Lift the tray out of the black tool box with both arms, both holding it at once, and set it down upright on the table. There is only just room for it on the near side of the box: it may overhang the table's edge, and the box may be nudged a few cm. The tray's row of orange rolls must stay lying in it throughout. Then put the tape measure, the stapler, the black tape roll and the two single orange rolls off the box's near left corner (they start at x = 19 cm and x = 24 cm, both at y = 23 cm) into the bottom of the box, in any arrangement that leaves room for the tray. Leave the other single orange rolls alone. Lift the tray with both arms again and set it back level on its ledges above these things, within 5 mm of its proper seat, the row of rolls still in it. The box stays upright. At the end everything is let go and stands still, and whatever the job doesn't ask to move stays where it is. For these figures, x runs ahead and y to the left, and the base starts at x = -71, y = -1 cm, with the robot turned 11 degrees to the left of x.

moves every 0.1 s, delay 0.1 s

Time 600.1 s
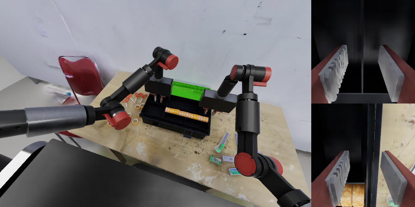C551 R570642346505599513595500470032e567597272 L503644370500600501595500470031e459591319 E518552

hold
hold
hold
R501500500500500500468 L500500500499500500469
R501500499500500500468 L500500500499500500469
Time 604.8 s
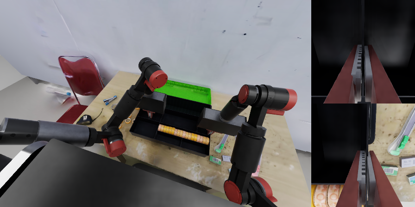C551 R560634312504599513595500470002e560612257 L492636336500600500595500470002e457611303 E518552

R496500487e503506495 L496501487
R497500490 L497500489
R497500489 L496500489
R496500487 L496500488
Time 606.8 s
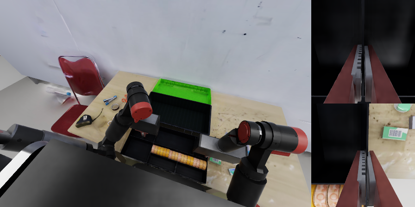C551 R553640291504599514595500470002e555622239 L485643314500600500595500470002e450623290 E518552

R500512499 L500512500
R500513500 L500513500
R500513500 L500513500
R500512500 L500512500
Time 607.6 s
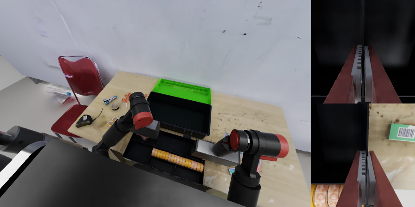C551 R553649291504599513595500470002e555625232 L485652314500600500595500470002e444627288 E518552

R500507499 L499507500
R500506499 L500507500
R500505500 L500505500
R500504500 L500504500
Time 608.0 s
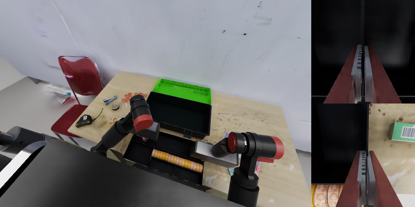C551 R553652291504599514595500470002e556626230 L485655314500600500595500470002e442628287 E518552

R500504500 L500504500
R500504500 L500504500
R500504500 L500504500
R500504500 L500504500
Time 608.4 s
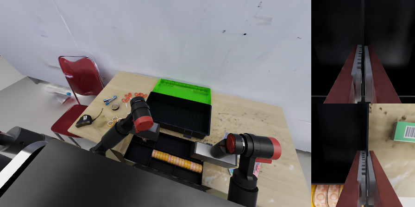C551 R553654291504599514595500470002e556626228 L485657314500600500595500470002e441628287 E518552

R500504500 L500504500
R500504500 L500504500
R500504500 L500504500
R500504500 L500504500
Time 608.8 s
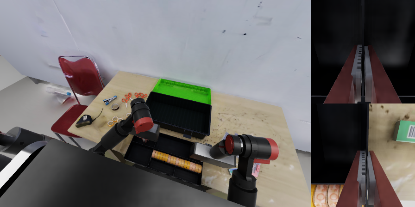C551 R553656291504599514595500470002e556627227 L485659314500600500595500470002e440629286 E518552

R500504500 L500504500
R500503500 L500504500
R500503500 L500503500
R500503500 L500502500
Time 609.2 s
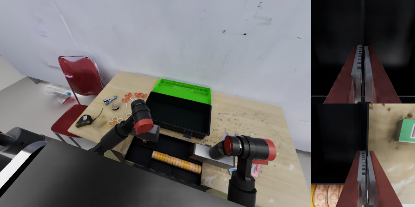C551 R553658291504599514595500470002e556627226 L485660314500600500595500470002e439629286 E518552

hold
hold
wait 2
R500499500500500500528 L500500500500500500540
R500499500500500500528 L500500500500500500540
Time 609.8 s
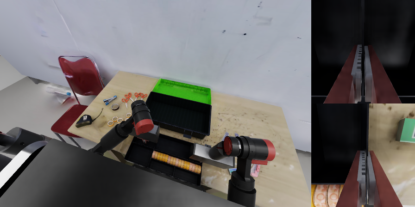C551 R553658290504599513595500470009e556627226 L485661314500600500595500470011e439630286 E518552

R500500500500501500519 L500499500500500500536
R500500500500500500507 L500499500500500500524
L500500500500500500511
hold
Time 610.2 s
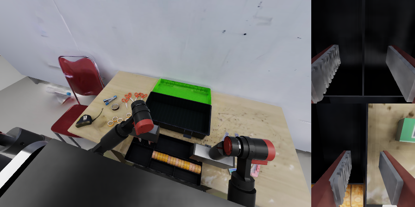C551 R553658290505599513595500470028e556627226 L485661314500600500595500470047e439629286 E518552

hold
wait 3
R500488500 L500487500
R500477500 L500474500
R500474500 L501463500
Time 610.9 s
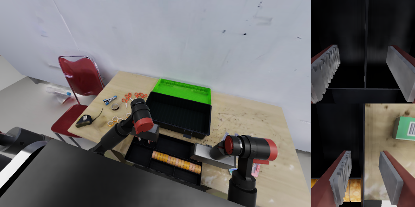C551 R553654290505599513595499470028e556626229 L485656315499600500595501470047e442628287 E518552

R500474500 L500455500
R500485501 L501473500
R500496501 L501494500
hold
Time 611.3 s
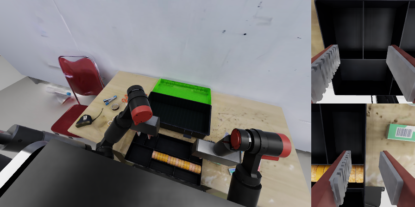C551 R553647290505599513595500470028e555624234 L485644315500600500595500470047e449623290 E518552

hold
L500498505500495499500e501499501
L498495519501482499500e504496503
L494492534502466498500e509492505
L488489544502453497500e512489506
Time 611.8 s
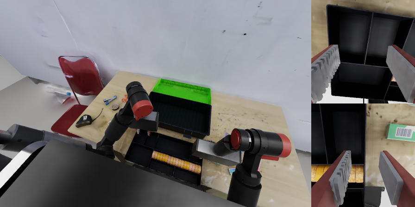C551 R553647290505599513595500470028e555624234 L482642325502600502600498509047e452621292 E518552

L481489546501446498500e514486507
L477491542500445499500e515485507
L473494534499446499500e515485505
L474496523498454500500e513486504
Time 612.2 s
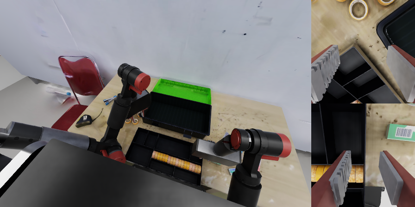C551 R553647290505599513595500470028e555624234 L473639340501600503568497574047e457616294 E518552

L478499513497465501500e510489503
L488500507498479501500e507493502
L496499503499493500500e503497501
hold
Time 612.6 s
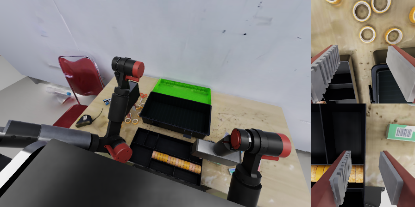C551 R553647290505599513595500470028e555624234 L467639344500600500538500592047e460613295 E518552

hold
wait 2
L501518503e493509494
L503553507e480523483
L502559503e478525481
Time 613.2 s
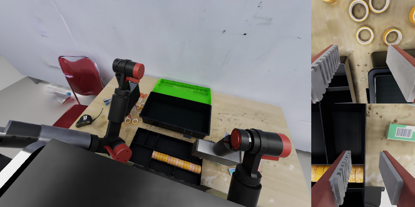C551 R553647290505599513595500470028e555624234 L468652346500600500538500592047e457616292 E518552

L500529499e488512490
L499506499
hold
hold
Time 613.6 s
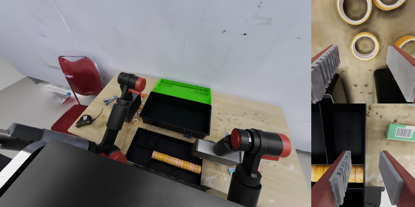C551 R553647290505599513595500470028e555624234 L468657346500600499538501592047e454620289 E518552

hold
L500502501
L500505501
L501505500
L500504500
L500504500
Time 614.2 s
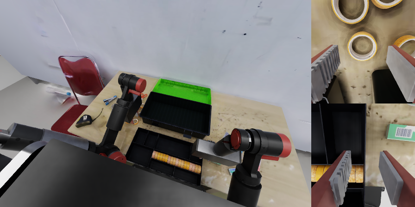C551 R553647290505599513595500470028e555624234 L468658346500600500538500592047e453621289 E518552

L500504500e492504501
L500502500e492504502
L499503500
L500504500
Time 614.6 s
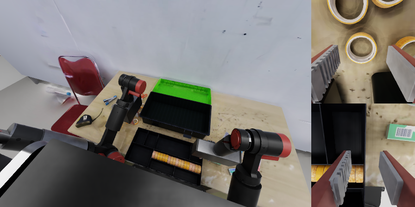C551 R553647290505599513595500470028e555624234 L468660346500600500538500592047e451622289 E518552

L500504500
L500504500
L500504500
L500504500
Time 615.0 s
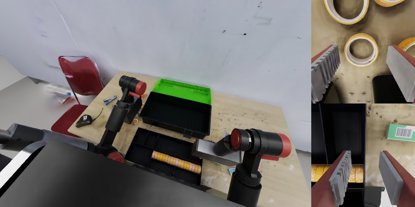C551 R553647290505599513595500470028e555624234 L468662346500600500538500592047e450622289 E518552

L500504500
L499502500e494503501
Le495502501
hold
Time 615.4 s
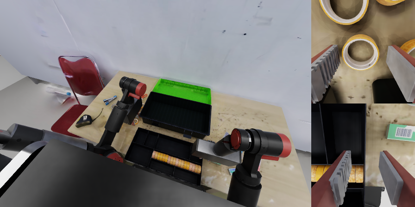C551 R553647290505599513595500470028e555624234 L468663347500600500538500592047e450623289 E518552

hold
hold
L500500500501500500460
L500500500501500500460
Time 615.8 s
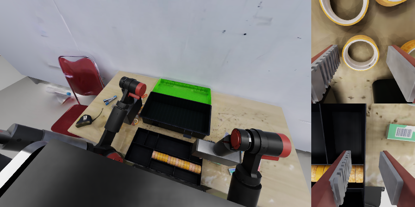C551 R553647290505599513595500470028e555624234 L468663346500600500538500592035e449623289 E518552

L500500500500500500463
L500500500500500500468
L500500500500500500468
L500500500500500500468
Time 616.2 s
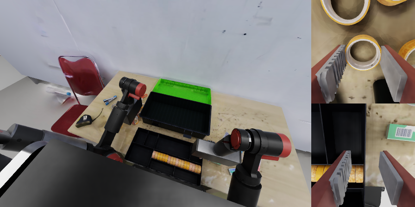C551 R553647290505599513595500470028e555624234 L468662346500600500538500592033e450622290 E518552

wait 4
L500488500
L500476500
L501466501
L501460501
L500458501
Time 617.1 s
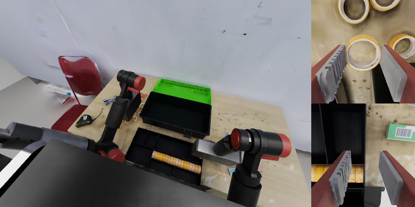C551 R553647290505599513595500470028e555624234 L468647346500600500538500593033e453618295 E518552

L500458501
L501476501
L501494501
L500499500
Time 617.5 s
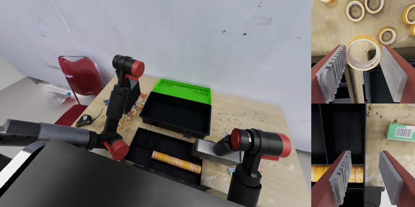C551 R553647290505599513595500470028e555624234 L468639347500600501538499592033e456614299 E518552

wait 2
L503500503e500499501
L513499510502501500490e501495506
L525497518503502500490e502491512
L535496524503503500490e503485518
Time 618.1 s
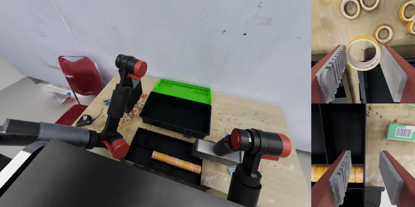C551 R553647290505599513595500470028e555624234 L474639350500600502539498592033e457611302 E518552

L542496526503503499490e504481521
L546498524e504477523
L545501521500500500490e504475524
L540502517499498500490e503473523
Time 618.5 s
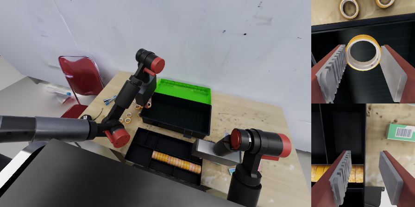C551 R553647290505599513595500470028e555624234 L493639361501600504541496591033e458603310 E518552

L533503513499496500490e502474520
L526504510498494500490e502476517
L519505507497494500490e502478514
L512504505498495500490e501484510
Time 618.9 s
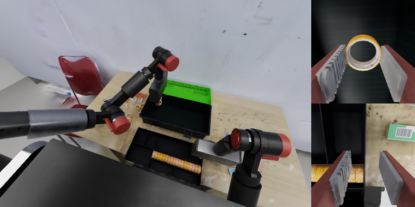C551 R553647290505599513595500470028e555624234 L505641365500600501533499594033e459593318 E518552

L506501504499496500490e500490506
L502499502e500496503
hold
hold
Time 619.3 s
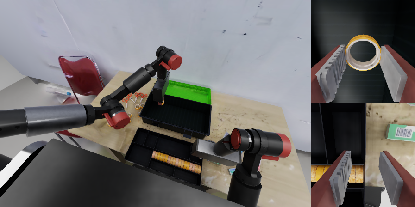C551 R553647290505599513595500470028e555624234 L507641366500600500530500595033e459590320 E518552

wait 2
L500506500
L500512500
L500514500
L500510500
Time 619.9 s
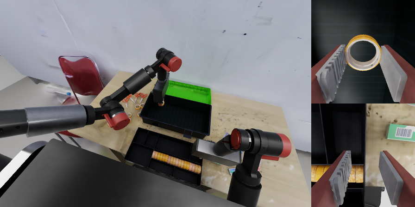C551 R553647290505599513595500470028e555624234 L507645366501600500530500595033e458591320 E518552

L500510500
L500512500
L499512499
L500511500
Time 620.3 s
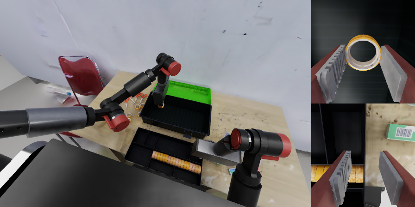C551 R553647290505599513595500470028e555624234 L507650366501600500530500595033e458593319 E518552

L500510500
L500508500
L500508500
L500507500
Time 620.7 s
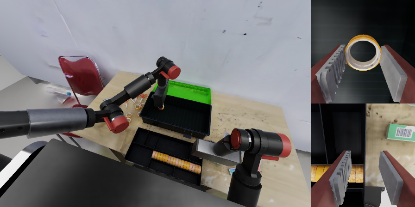C551 R553647290505599513595500470028e555624234 L507654366501600500529500596033e457594318 E518552

L500506500
L500506500
L499504500
L499503500
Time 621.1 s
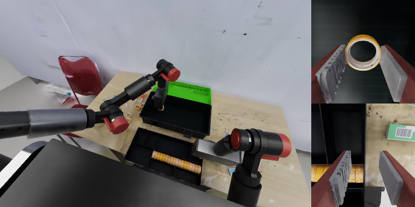C551 R553647290505599513595500470028e555624234 L507656366501600500529500596033e457595318 E518552

L500504500
L500505500
L500504500
L500504500
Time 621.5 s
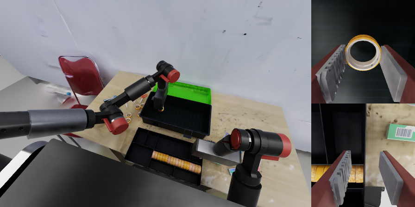C551 R553647290505599513595500470028e555624234 L507658366501600500529500596033e457596318 E518552

L500504500
L500504500
L500504500
L500504500
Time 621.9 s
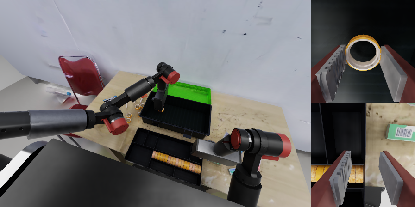C551 R553647290505599513595500470028e555624234 L507660366501600500529500596033e457596317 E518552

L499504500
L499504500
L500503500
hold
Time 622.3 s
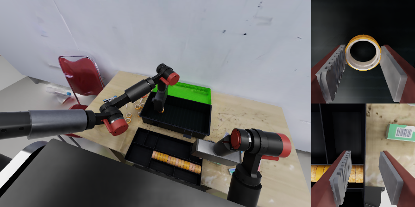C551 R553647290505599513595500470028e555624234 L507661366501600500529500596033e457597317 E518552

hold
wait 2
L500499500501500500515
L500500500500500500515
L500500500500500500511
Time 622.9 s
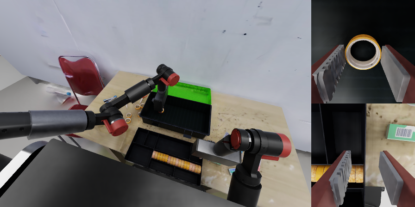C551 R553647290505599513595500470028e555624234 L506662366500600500530500595046e457597317 E518552

hold
hold
hold
hold
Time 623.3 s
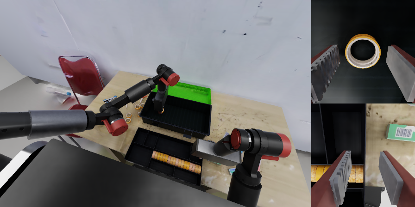C551 R553647290505599513595500470028e555624234 L507661366501600501530499595047e457597317 E518552

hold
L499489500
L498478500
L492469498
L487462497
L480461496
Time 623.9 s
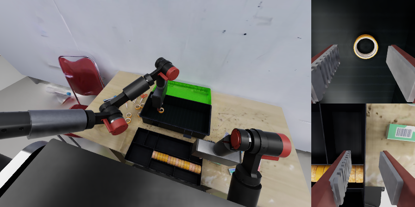C551 R553647290505599513595500470028e555624234 L503649365500600501530499595047e456597318 E518552

L475462495
L485479497
L496495499
hold
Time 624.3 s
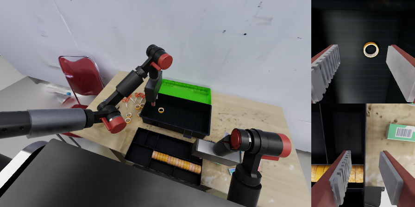C551 R553647290505599513595500470028e555624234 L497639364500600501530499596047e453598319 E518552

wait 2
L496500500e496502501
L483501499e486509503
L469501496499499499500e474517505
L459502493e466520505
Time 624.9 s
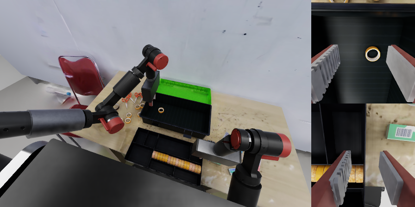C551 R553647290505599513595500470028e555624234 L490639363502600500529499596047e448601320 E518552

L457502490e464520503
L462502489500501501500e469516501
L475502492e481510500
L490501497e493503500
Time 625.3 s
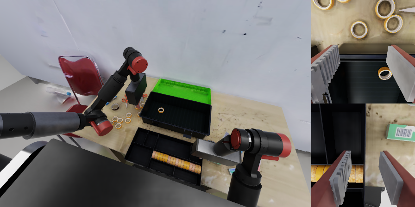C551 R553647290505599513595500470028e555624234 L475639359501600500530499595047e436607321 E518552

hold
hold
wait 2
L501517501e494506497
L501549500e480518490
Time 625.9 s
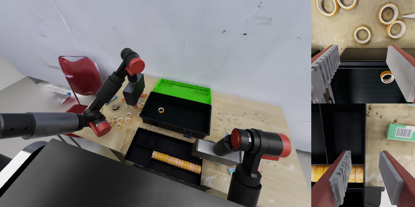C551 R553647290505599513595500470028e555624234 L475642359501600501530499595047e433610320 E518552

L498555497e477519489
L498528497e489509494
L499505499
hold
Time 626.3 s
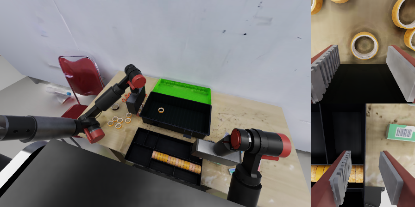C551 R553647290505599513595500470028e555624234 L474656358501600500530500595047e428614317 E518552

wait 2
L500502500
L500504501
L499505501500500501500
L499505501
L499504501
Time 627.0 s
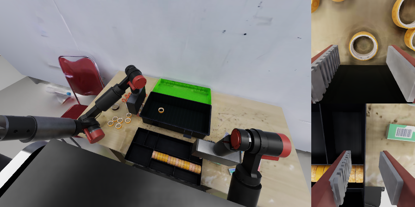C551 R553647290505599513595500470028e555624234 L474658359500600500530500595047e428615317 E518552

L499504500
L499502500
L500502500
L500504500
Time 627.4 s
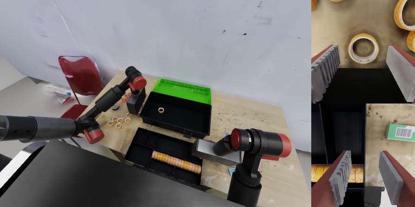C551 R553647290505599513595500470028e555624234 L474659359500600500530500596047e427615317 E518552

L500504500
L500504500
L500504501
L499504500
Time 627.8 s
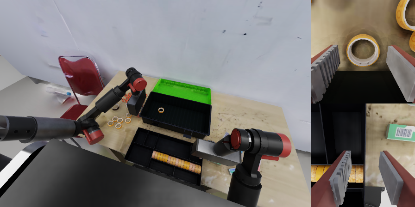C551 R553647290505599513595500470028e555624234 L474661359500600500530500596047e427616316 E518552

L499504500
L500503500
hold
hold
